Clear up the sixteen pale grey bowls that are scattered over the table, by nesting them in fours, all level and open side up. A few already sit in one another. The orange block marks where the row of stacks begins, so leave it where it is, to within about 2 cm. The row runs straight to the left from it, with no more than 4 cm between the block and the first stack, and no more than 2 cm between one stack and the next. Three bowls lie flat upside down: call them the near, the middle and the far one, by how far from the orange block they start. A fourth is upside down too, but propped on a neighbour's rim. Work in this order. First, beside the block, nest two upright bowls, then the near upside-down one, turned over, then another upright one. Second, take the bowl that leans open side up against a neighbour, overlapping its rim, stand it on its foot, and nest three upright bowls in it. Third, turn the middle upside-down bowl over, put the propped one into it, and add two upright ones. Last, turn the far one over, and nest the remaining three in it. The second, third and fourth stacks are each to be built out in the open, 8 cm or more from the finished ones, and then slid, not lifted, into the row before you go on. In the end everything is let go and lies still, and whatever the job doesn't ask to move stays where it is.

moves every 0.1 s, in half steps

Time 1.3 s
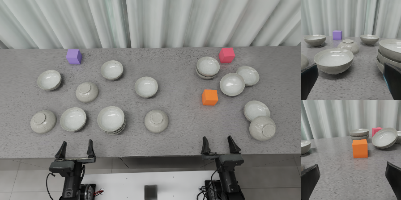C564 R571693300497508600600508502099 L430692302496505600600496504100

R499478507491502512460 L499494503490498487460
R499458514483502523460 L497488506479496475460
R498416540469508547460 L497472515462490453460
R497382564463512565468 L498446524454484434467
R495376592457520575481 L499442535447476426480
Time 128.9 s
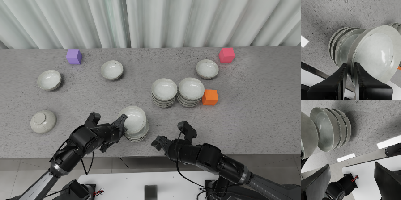C564 R511680287446580527569560459065 L479681308534586538556449565010

L515540489501500518492
L512550493500498516492
L505554502500496512492
L501538506498496505492
L500522504
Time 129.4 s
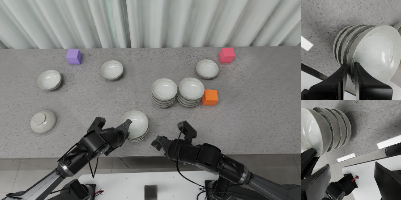C564 R511680287446580527569560459065 L481688306529588539559452565010

L500512504
L499510503
L499510503
L499510503
L499508503
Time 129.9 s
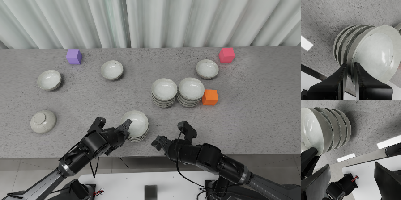C564 R511680287446580527569560459065 L481689307528588539558452566010

L498504501
hold
hold
hold
L500502500500500500540
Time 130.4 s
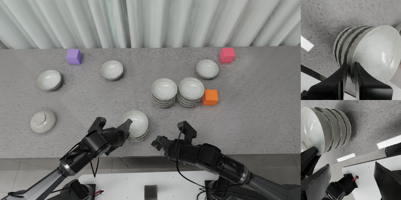C564 R511680287446580527569560459065 L481690307528588539559453566015

L500500500500500500540
L500500500500500500540
L499502498500500500528
L499502498500500500514
L499502498500500500505
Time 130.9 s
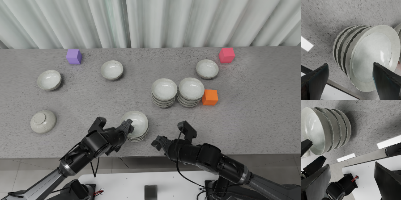C564 R511680287446580527569560459065 L481690307528588539558452566067

hold
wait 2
R490514506507492484500 L493482492
R476526511515482469500 L488464486
R453546519529468442500 L467460511502500508500
R440558527543456421500 L446464539503500517500
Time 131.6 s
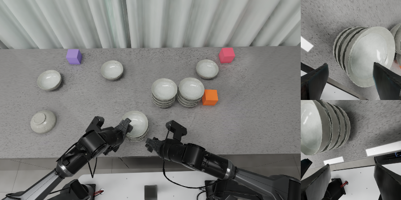C564 R506685289456586527581551470065 L480686307527588540558452566067

R434558533554452412500 L417480572504502528500
R434550537563450412500 L397496590503504533500
R453532538554460433500 L383506594501506534500
R470516537543472450500 L375510589500506532500
R499496531528488473500 L369512576496508530500
